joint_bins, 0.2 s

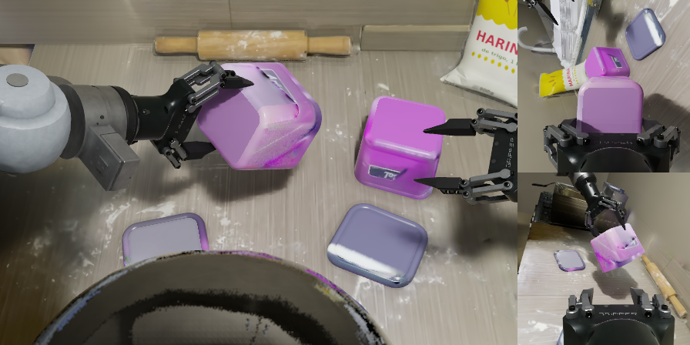R joints -116 -3 84 114 57 -10 -50, 434 -187 229, 38 79 -49, 92 -24 32, 59. L joints 111 37 -67 -118 -18 -1 14, 517 37 200, 50 -66 -56, -33 45 -83, 98. Camera -24 -19 845, 58 3 -82, 2 -100 -2

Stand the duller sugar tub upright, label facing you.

118 96 125 101 143 154 110 122 141 112 134 123 156 120 95 201
